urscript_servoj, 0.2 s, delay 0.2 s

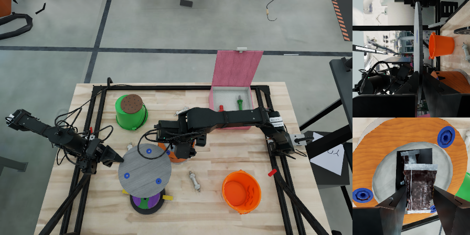R joints 4 124 123 -75 11 -84, 7 14 189, 18 26 -95, 6 96 27, 30. L joints -22 16 8 8 -3 90, -90 215 238, -34 -94 0, 0 0 -100, 4. Camera -254 5 919, 44 1 -90, -1 -100 -2
servoj([0.0698, 2.1659, 2.1553, -1.3108, 0.1845, -1.4587]) # right
rq_move(161) # right
servoj([-0.3828, 0.2838, 0.1406, 0.1477, -0.0478, 1.5745]) # left
rq_move(242) # left

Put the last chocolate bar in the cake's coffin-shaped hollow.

servoj([0.0695, 2.1520, 2.1012, -1.2670, 0.1824, -1.4623]) # right
rq_move(194) # right
rq_move(255) # left
